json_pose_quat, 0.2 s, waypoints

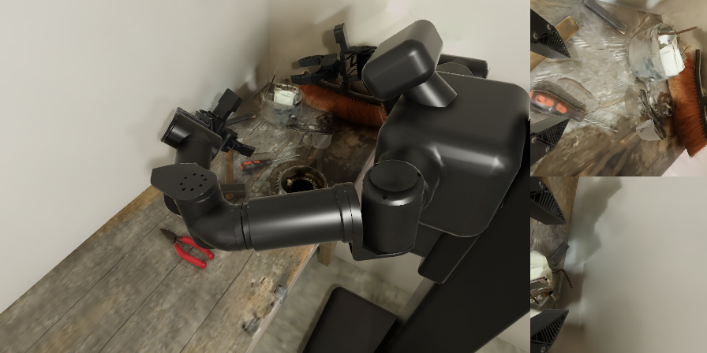R 483 -335 215, 92 26 -28, 27 -96 -1, 103. L 488 -53 97, -6 -71 -70, -97 22 -13, 76. Camera -19 613 816, 38 -58 -72, -85 -53 -1
{"right": {"position": [0.483, -0.335, 0.215], "rotation": [0.086, -0.793, -0.105, -0.594], "gripper": 0.103}, "left": {"position": [0.488, -0.053, 0.097], "rotation": [0.259, 0.557, -0.736, 0.286], "gripper": 0.076}}

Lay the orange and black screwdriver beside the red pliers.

{"left": {"position": [0.468, -0.060, 0.079], "rotation": [0.240, 0.498, -0.803, 0.224], "gripper": 0.077}}
